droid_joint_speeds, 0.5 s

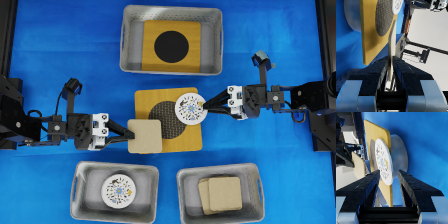R joints -4 7 68 -2 -53 90, 14 -105 66, 2 92 -39, -1 -39 -92, 27. L joints -20 7 63 -25 -51 -88, -63 89 104, 2 -94 -35, 12 -35 93, 4. Camera -156 6 786, 21 -1 -98, 0 -100 1

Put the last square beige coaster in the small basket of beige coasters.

[0.00, 0.00, 0.00, 0.00, 0.00, 0.00, 0.52, -0.01, 0.23, -1.07, 0.56, 1.30, -0.48, 1.00]
